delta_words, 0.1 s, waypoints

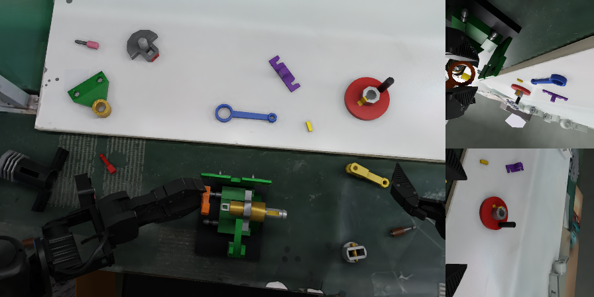R 358 777 133, -16 60 78, 98 0 20, 108. L -47 801 68, 90 31 32, 14 -87 47, 37. Camera 893, 0 98 19, 100 0 0

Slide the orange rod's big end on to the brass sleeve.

L right 6 down 10 near 7 tipnear 1 ccw 1 tipright 2 close 37
